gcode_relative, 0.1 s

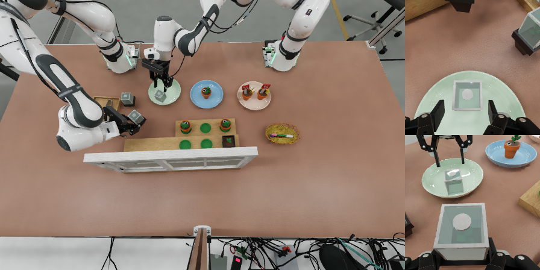R 444 -338 97, -57 45 -69, 63 78 -1, 61. L 234 -234 83, 44 -24 -87, -49 -87 0, 64. Camera 823 26 935, -33 -2 -94, 0 100 -2

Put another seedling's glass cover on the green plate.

T1 G91 G1 X2.3 Y12.1 Z5.6 A0.1 B0.0 C-3.1 S45.7
